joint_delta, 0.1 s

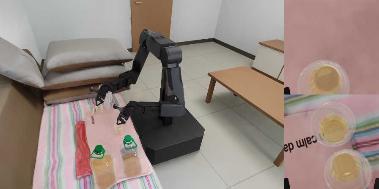R joints -26 -3 37 -75 -5 -54 72, 610 -62 140, 47 -13 -87, -29 -96 -2, 82. L joints 0 -24 -14 101 24 -13 -59, 492 190 121, 50 -29 -82, -50 -86 0, 83. Torso joints 160. Base. Camera 671 1169 1018, -28 -78 -56, -94 34 0

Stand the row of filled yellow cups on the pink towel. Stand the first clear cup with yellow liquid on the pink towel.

R440498461595454532493501 L487487510500503497512500 B500500501
